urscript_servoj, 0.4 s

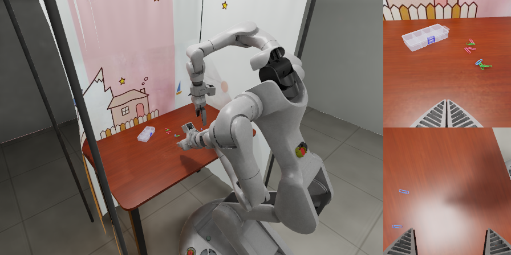R joints 65 -30 -119 -103 -73 79 2, 438 -161 176, 0 -14 -99, -91 42 -6, 87. L joints 79 -4 31 -142 12 64 11, 452 14 83, 77 -16 -61, -20 -98 0, 0. Base. Camera -323 744 923, 56 -61 -56, -73 -68 0
servoj([1.1414, -0.5195, -2.0717, -1.7982, -1.2687, 1.3706, 0.0327]) # right
rq_move(69) # right
servoj([1.3731, -0.0737, 0.5425, -2.4707, 0.2112, 1.1197, 0.2004]) # left
rq_move(255) # left
set_base([0.000, 0.000, 0.0000])

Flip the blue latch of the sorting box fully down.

rq_move(66) # right
set_base([0.021, -0.001, 0.0099])
